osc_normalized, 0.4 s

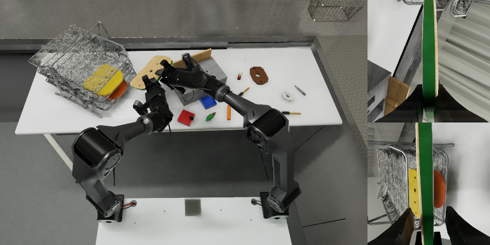R 450 113 207, 53 70 -48, -20 -44 -88, 33. L 425 141 203, 94 17 -28, 19 43 88, 12. Camera -141 47 895, 49 -2 -87, -3 -100 1

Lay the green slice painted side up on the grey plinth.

[0.024, 0.028, -0.017, 0.000, 0.000, 0.000, 0.32, 0.000, 0.000, 0.000, 0.000, 0.000, 0.000, 1.00]
